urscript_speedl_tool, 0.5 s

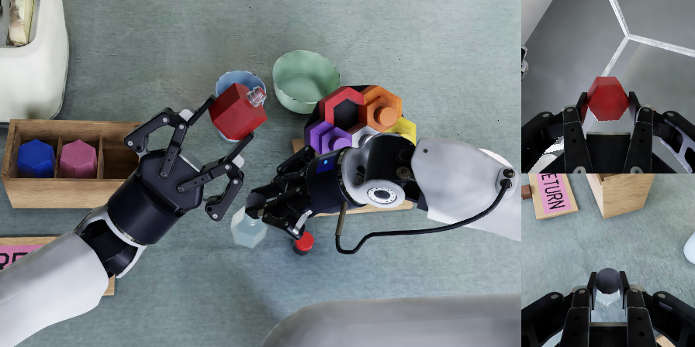R 95 755 442, -62 76 16, 25 0 97, 27. L 36 556 427, 60 -68 43, -79 -42 44, 54. Camera 845, 11 83 54, 99 -13 0

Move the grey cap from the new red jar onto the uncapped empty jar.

speedl(in_tool([0.000, 0.000, 0.001, 0.00, 0.00, 0.00]), a=5) # right
rq_move(255) # right
speedl(in_tool([0.000, 0.000, 0.000, 0.00, 0.00, 0.00]), a=5) # left
rq_move(220) # left
